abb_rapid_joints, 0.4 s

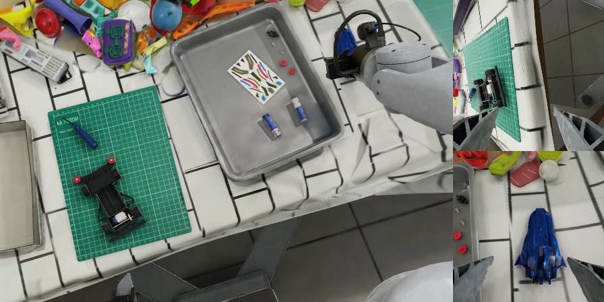R joints -3 -17 -38 -99 111 13 -26, 433 -368 68, 49 -4 -87, -8 -100 0, 76. L joints 165 -82 -83 -128 95 2 -5, 145 149 43, 73 -13 -67, -66 12 -74, 58. Camera 95 -18 1105, 22 -7 -97, -29 -96 0
T_ROB_R: MoveAbsJ [-3.1,-17.0,-38.3,-99.1,111.2,13.3,-25.7], vmax, fine, tool0;
T_ROB_R: g_MoveTo 76.1;
T_ROB_L: MoveAbsJ [165.2,-82.3,-83.0,-128.3,94.6,1.9,-4.9], vmax, fine, tool0;
T_ROB_L: g_MoveTo 57.7;

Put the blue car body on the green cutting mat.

T_ROB_R: MoveAbsJ [-3.0,-16.5,-38.3,-97.6,110.9,13.7,-24.4], vmax, fine, tool0;
T_ROB_R: g_MoveTo 76.6;
T_ROB_L: g_MoveTo 58.0;
